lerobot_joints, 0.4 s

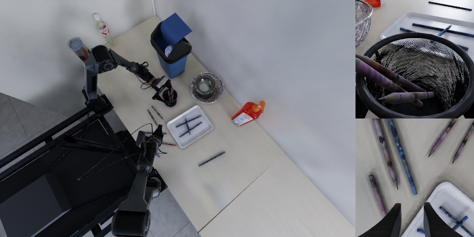R joints 58 73 -32 -5 31 -72, 175 -110 97, 27 25 -93, 78 51 36, 25. L joints -5 122 -57 81 -60 -28, 373 64 67, 23 -88 -41, -97 -26 0, 86. Camera 191 -265 911, 16 21 -97, 79 -61 0
{"right_j1.pos": 58.3, "right_j2.pos": 73.4, "right_j3.pos": -32.1, "right_j4.pos": -4.7, "right_j5.pos": 30.5, "right_j6.pos": -71.8, "right_grip.pos": 25, "left_j1.pos": -4.8, "left_j2.pos": 122.5, "left_j3.pos": -56.6, "left_j4.pos": 81.1, "left_j5.pos": -59.6, "left_j6.pos": -28.5, "left_grip.pos": 86}

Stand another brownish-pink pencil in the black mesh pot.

{"right_j1.pos": 59.4, "right_j2.pos": 81.1, "right_j3.pos": -35.2, "right_j4.pos": -2.1, "right_j5.pos": 38.8, "right_j6.pos": -80.0, "right_grip.pos": 26, "left_j1.pos": -4.8, "left_j2.pos": 122.5, "left_j3.pos": -56.6, "left_j4.pos": 81.1, "left_j5.pos": -59.6, "left_j6.pos": -28.5, "left_grip.pos": 70}
